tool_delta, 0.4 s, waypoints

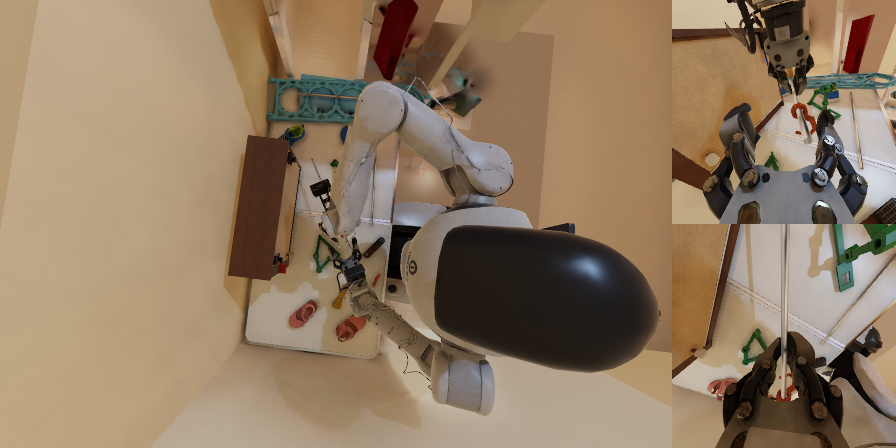R -10 1000 95, -11 97 23, 92 1 40, 7. L 21 981 -30, -34 -13 93, 92 17 36, 84. Camera 1189, 0 100 4, 100 0 0

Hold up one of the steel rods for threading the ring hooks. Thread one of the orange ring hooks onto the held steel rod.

R501501500500500500493 L501500500500500500501
